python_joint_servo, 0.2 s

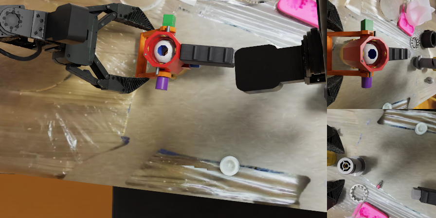R joints -102 -53 142 -134 -47 54 8, 247 -262 112, -1 -1 -100, 100 8 -1, 50. L joints -73 35 -136 -84 48 -13 -14, 309 34 29, -7 -69 -72, -100 10 0, 78. Camera 146 -210 901, 8 25 -96, 2 -97 -25
right.servo_j([-1.773, -0.932, 2.477, -2.334, -0.822, 0.948, 0.142])
right.gripper.move(0.050)
left.servo_j([-1.280, 0.619, -2.372, -1.466, 0.833, -0.233, -0.244])
left.gripper.move(0.078)

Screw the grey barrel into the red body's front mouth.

right.servo_j([-1.779, -0.936, 2.490, -2.338, -0.811, 0.943, 0.144])
right.gripper.move(0.051)
left.gripper.move(0.037)
